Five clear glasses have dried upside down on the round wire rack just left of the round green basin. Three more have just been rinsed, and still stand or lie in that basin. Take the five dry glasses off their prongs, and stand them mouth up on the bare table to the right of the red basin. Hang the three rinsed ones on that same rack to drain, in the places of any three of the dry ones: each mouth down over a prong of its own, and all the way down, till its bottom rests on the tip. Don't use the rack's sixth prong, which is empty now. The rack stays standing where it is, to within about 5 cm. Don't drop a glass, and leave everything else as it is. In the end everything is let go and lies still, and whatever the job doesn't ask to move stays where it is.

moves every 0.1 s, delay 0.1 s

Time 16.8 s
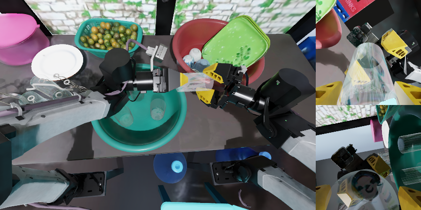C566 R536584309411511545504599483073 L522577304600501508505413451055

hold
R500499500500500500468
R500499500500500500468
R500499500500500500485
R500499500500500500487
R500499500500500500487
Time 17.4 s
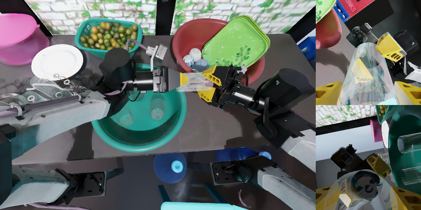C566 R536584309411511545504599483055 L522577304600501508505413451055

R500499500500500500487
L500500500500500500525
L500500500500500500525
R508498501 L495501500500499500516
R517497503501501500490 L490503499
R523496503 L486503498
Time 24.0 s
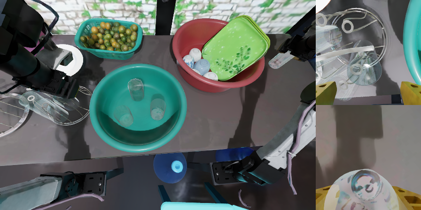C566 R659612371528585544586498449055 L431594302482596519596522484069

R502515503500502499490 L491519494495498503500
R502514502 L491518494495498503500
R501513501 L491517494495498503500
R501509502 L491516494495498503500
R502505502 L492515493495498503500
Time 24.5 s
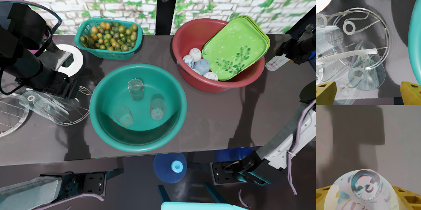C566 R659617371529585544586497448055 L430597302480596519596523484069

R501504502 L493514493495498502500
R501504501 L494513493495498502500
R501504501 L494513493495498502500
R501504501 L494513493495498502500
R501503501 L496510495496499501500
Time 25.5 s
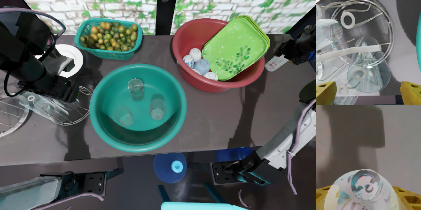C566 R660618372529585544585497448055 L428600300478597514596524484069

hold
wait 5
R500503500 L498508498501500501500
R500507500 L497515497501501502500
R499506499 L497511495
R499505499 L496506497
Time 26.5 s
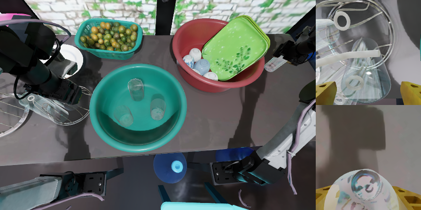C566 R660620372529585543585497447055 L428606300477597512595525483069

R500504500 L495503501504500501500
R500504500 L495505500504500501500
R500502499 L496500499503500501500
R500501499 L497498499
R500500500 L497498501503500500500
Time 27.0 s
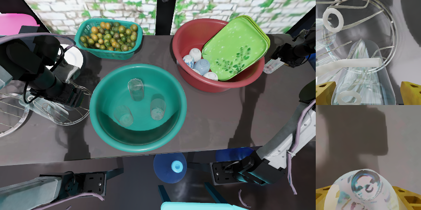C566 R660623372529585543585497447055 L427610301477596513595525483069

R500500501 L496500501503500500500
R501501501 L497501501503500500500
R501502501 L497502501503500500500
hold
R500502499 L499497499
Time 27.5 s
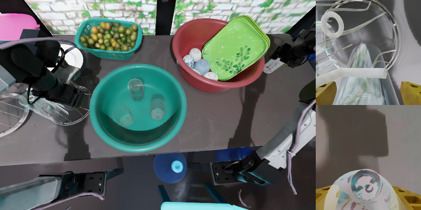C566 R660623372530585544585498447055 L426612301476596515595526483069

R500502499 L500495499
L500494500
L500494500
L500494500
L500494500
L500495500
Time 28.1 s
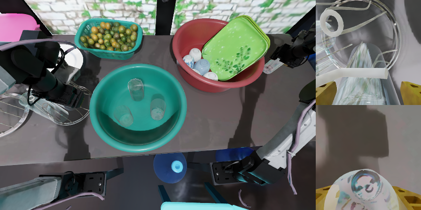C566 R660623372530585544585497447055 L426612301476596516595526483069

L500498500
hold
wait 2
R500503500
R500505500
R500505500
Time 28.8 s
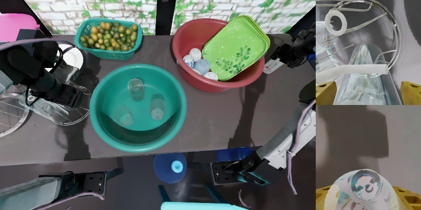C566 R660623372530584545585498447055 L425611301476596516595526484069

R499505498
R499505498
R499505498
R498505498
R499505498
R499505498
R499505498
R499505498
R499505498
R499505498
R499505498
R499505498
R499504498
R499504498
R499504498499500501521 L500500500500500500472
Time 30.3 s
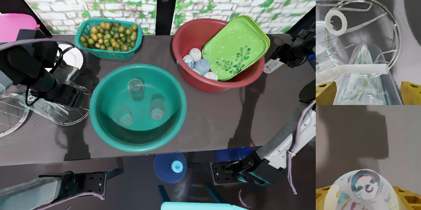C566 R660623373530584545585498447055 L425612301476596516595526484069

R499504498499500501521 L500500500500500500472
R500501500500500500514 L500500500500500500487
R502492504 L500500500500500500487
R502489504503500498500 L500500500500500500487
R502490504503500498500
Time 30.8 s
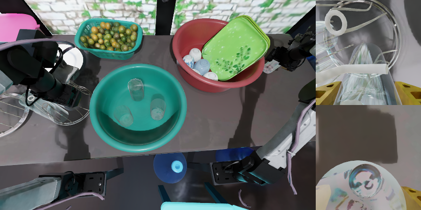C566 R659627371529586542585497448074 L425612301476596516595526484055

R502490504503500499500
R501491503
R501491502
R501491502
R501492502
R501492502
R501492502
R501492502
R501492502
R501492502
R502492502
R502493502
R501493502
R501495501
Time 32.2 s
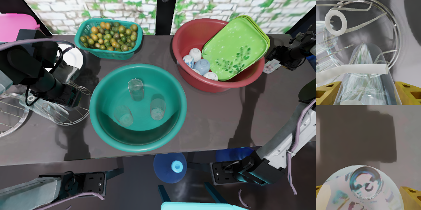C566 R660626372529585543585497447074 L425612301476596516595526484055

R501497500
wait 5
R499502500
hold
hold
hold
hold
R501483501500500499500 L500489502
R502464503501500499500 L500479504501500500490
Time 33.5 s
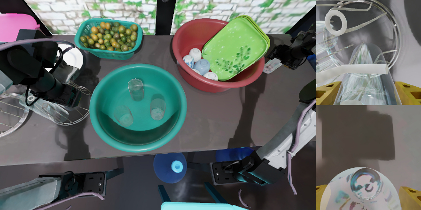C566 R660624372529585544585497447074 L425611301476596516595526484055

R504449506503500498500 L501468506
R504448507503500498500 L502463510504500500490
R493459496503499504500 L504462510504500500490
R485474490503499510500 L505464509503500500490
R473492482502497518500 L506463508
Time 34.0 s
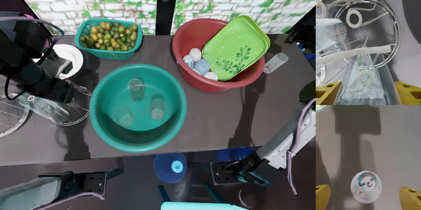C566 R658600371529583547585500448074 L426599300477596515595526484055

R468486481506497520500 L506461508
R472487481506498518500 L506466508503500500490
R473490482505498518500 L506467506505500501490
R472499484504497519500 L506468503506500501490
R470505483502497520500 L507467498512500501490
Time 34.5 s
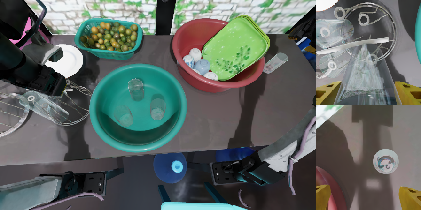C566 R648590364511582556585522452074 L427587299477596517595526484055

R469503482502497520500 L507466493518500501490
R468500481502498520500 L514470492520499497490
R467499480502498520500 L521477493519499493490
R467500480502498520500 L528492499513500488490
R467502480501497520500 L534501503508500484490
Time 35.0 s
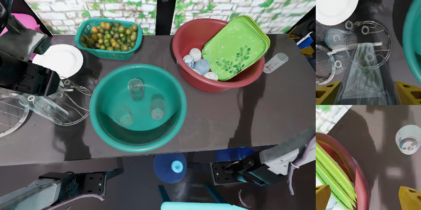C566 R637586357493579561579541455074 L433577298482590540596524489055

R467504480500497520500 L537504504506501481490
R467505480499497520500 L540503503506502479490
R466505480498498520500 L541501501506503478490
R466505480498498520500 L542500500505503478490
R466505480498498520500 L542500500504504478490
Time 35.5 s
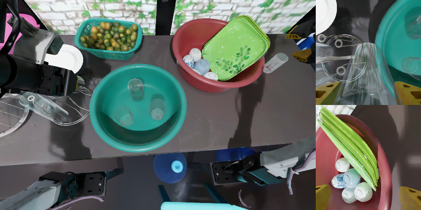C566 R625582350475575562570558459074 L446578300503588548599504488055

R465505480497497519500 L543500500503504478490
R464506481497497519500 L543500500503505478490
R463506481497497519500 L543499499503505478490
R463507481496496519500 L543499498502506478490
R462507482495496519500 L543499497501506478490
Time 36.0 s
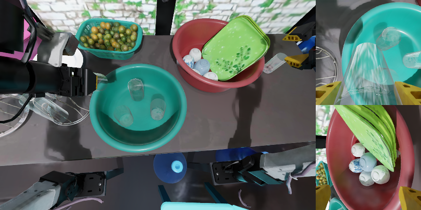C566 R614580341461569561559570459074 L460579302526581553597481483055

R460508482495496519500 L543498497501507478490
R459509482495495519500 L543498497500507479490
R459508481494495518500 L543497496500508479490
R460508482494495518500 L543497496499508479490
R460509482494496518500 L542497494499509479490
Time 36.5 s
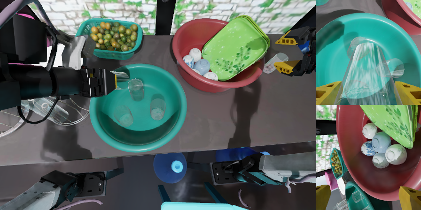C566 R601579334447563558547578459074 L474579303548570554588459475055

R460510481493496518500 L542497494498509479490
R461510481493496518500 L542497493498510480490
R462509482493495518500 L542496493497510480490
R462510483492495517500 L542498493497511481490
R462510483492495517500 L542501494495512481490
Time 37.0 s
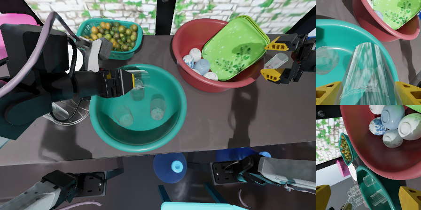C566 R589579327436556553536582456074 L486578304566555552575443466055

R462510482492495517500 L542504494494512482490
R463510482491496517500 L541505493493513482490
R463510481491496517505 L541504493493513483490
R463511481490496517505 L541504493493513483490
R463512481489495517500 L541505492493514484490
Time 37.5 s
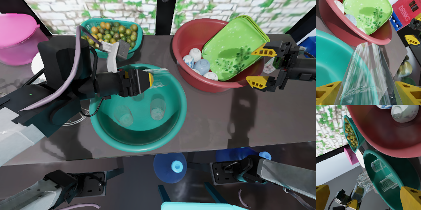C566 R574580320425547546525585453079 L500577305583535543553427456055

R464512481488495517500 L540506492493514484490
R464513481488495516500 L539506492493515485490
R464512480488496516500 L538507492492515486490
R474511485488497513500 L527506491492512491490
R476512486487498511500 L525506490492511492490
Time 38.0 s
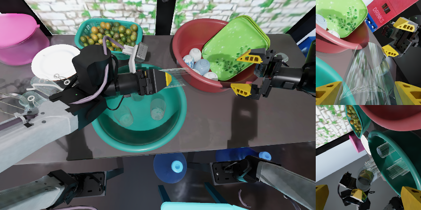C566 R561581314416538540515585450079 L512579306594518530531418452055

R477514490489497509500 L525502492495511491490
R476514489489497509500 L526502493496511491490
R483514491489498507500 L520505493495509494490
R485514493489499506500 L518502494496508495490
R486514495491499505500 L517498494497508494490
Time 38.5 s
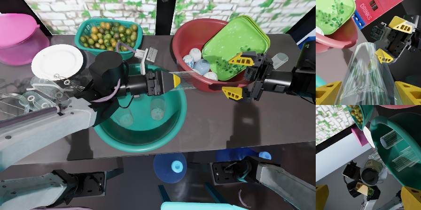C566 R555581312413533537510585448079 L518579305597509522519415452055

R486515496491499504500 L517497495498508494490
R488517497490500503500 L517497495498508495490
R489518498491500502500 L516495496498507495490
R490518498491501501500 L517492496499507494490
R490518498491501501500 L517490497500507494490
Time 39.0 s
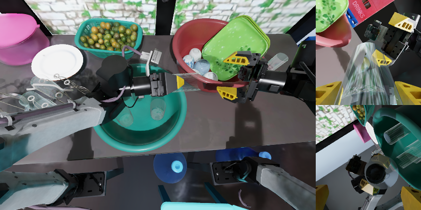C566 R550580311412530536508585447079 L521580305598503517511413452055

R493519499492501501500 L514490498500506495490
R496520499492500500500 L512489498501505497490
R498520499492500500500 L510487499502504497490
R498519499493500499500 L510487499503503497490
R498519499493499499500 L509487499503503497490
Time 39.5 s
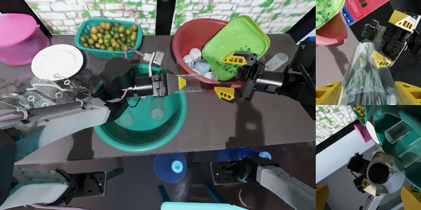C566 R549579311412530537506584446079 L522581304599501515508412454055

R498519499494499499500 L509488499503503498490
R499517500495499500500 L507491499502503498490
R499512500 L504495499
R499505500 L502499500
hold
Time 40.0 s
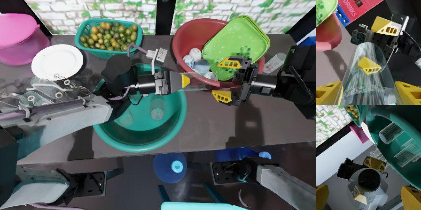C566 R548584310412533535506580441079 L524578304599498512504413452055

hold
hold
hold
hold
hold
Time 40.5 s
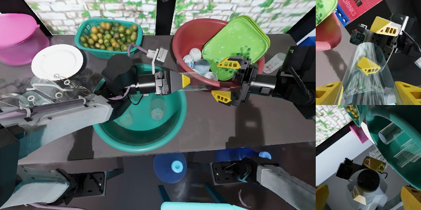C566 R548584310412533535507581441079 L524578304599498512504413452055

R491501497
R484502494
R483502492
R486499496496502500500
R489499500496503500500
R491499502497504500500
